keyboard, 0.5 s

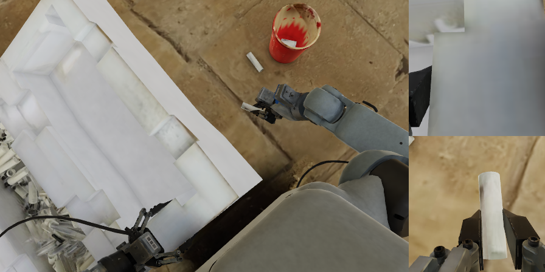R 156 1199 352, -48 85 22, 41 0 91, 19. L -42 838 12, 71 40 58, 62 2 -78, 82. Camera 1331, 0 98 22, 100 0 0

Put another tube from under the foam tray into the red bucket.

R> d25 r18 w46 k1 e1 l1 x19 L> x11
